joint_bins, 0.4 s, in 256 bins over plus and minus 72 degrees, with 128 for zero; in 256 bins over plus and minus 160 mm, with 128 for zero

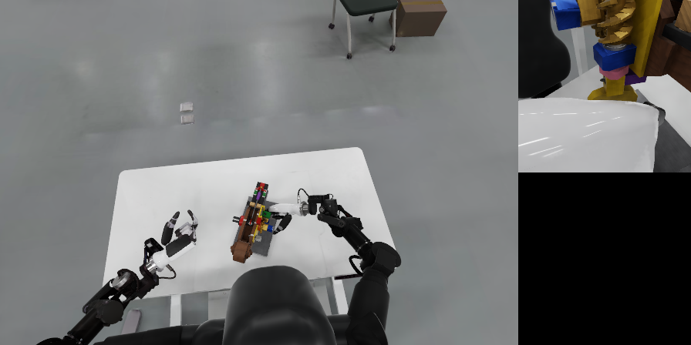R joints 51 -21 35 59 -84 41 17, 388 -41 129, -65 64 -41, 71 71 0, 75, tips -63 118 188, -70 206 193, -55 135 143, -77 133 138, -98 136 136. L joints 15 74 -76 -121 -116 -8 44, 348 214 416, 82 -6 58, 21 -89 -40, 23, tips 25 135 191, 30 177 202, 30 137 150, 52 135 148, 72 138 148. Camera 2 -7 1229, 50 -1 -87, -6 -100 -2

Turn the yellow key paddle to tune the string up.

145 135 109 108 113 126 158 232 128 128 128 128 128 128 128 128 128 128 128 128 128 128 128 128 128 128 128 128 128 128 76 128 128 128 128 128 128 128 128 128 128 128 128 128 128 128
